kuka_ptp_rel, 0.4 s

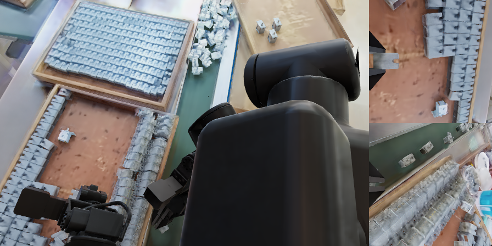R joints 27 -30 32 -152 4 62 22, 199 -7 110, 33 65 -68, 84 -54 -10, 6. L joints -100 27 -129 -129 139 -28 55, 386 -15 166, 48 -25 -84, -10 -97 23, 21. Camera 124 32 830, 9 -41 -91, -98 -22 0

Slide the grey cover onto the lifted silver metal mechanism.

R: PTP_REL {A1 1.57, A2 0.49, A3 -4.71, A4 -3.01, A5 -2.65, A6 2.43, A7 2.87}
R: GRIP(0.0)
L: PTP_REL {A1 -1.09, A2 4.31, A3 -1.89, A4 -0.60, A5 -5.81, A6 6.59, A7 -6.36}
L: GRIP(0.0)
